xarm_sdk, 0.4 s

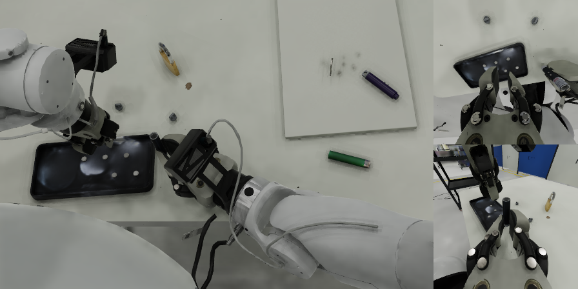R 388 53 70, 47 88 0, 88 -47 0, 11. L 401 149 77, 18 -2 -98, -16 -99 -1, 18. Camera 3 -215 860, 44 21 -87, 12 -98 -17
right.set_servo_cartesian([388.2, 53.1, 69.5, -29.2, -89.9, -88.9])
right.set_gripper_position(77)
left.set_servo_cartesian([400.9, 149.2, 77.4, -179.6, -10.7, -9.1])
left.set_gripper_position(123)

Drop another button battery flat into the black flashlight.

right.set_servo_cartesian([388.0, 52.9, 69.4, -45.8, -89.9, -72.3])
right.set_gripper_position(0)
left.set_servo_cartesian([400.6, 164.7, 55.2, -179.9, -10.0, -5.5])
left.set_gripper_position(124)
